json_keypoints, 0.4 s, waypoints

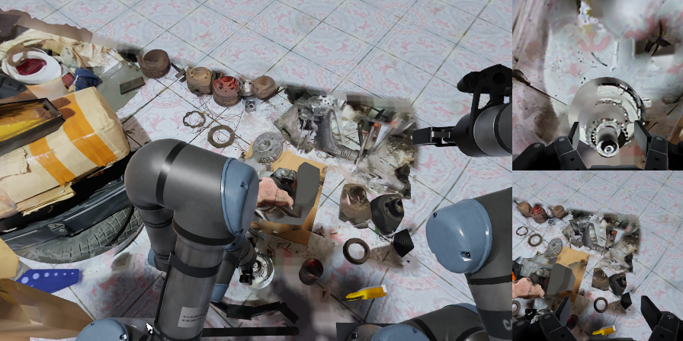R 374 -362 669, 47 0 -88, -1 -100 -1, 88. L 262 5 71, -2 -20 -98, 100 -8 0, 70. Camera -16 -6 1248, 48 1 -88, 2 -100 1
{"right": {"points": [317.7, -362.1, 774.3, 375.0, -308.1, 669.0, 374.0, -415.7, 668.2]}, "left": {"points": [264.0, 29.6, 188.5, 306.9, 1.5, 70.9, 216.8, 9.1, 71.0]}}

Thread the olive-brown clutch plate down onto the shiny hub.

{"left": {"points": [271.6, 50.8, 251.6, 299.9, 28.7, 133.6, 243.7, 26.9, 133.9]}}
